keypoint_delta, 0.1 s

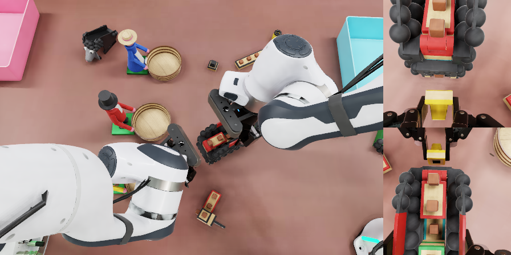R 97 778 289, -23 97 -12, -48 -1 88, 73. L -21 846 220, 46 86 24, 49 -2 -87, 31. Camera 896, -2 93 36, 100 2 0

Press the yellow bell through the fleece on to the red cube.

R500500500480500536519500464 L511500508480503529511501475
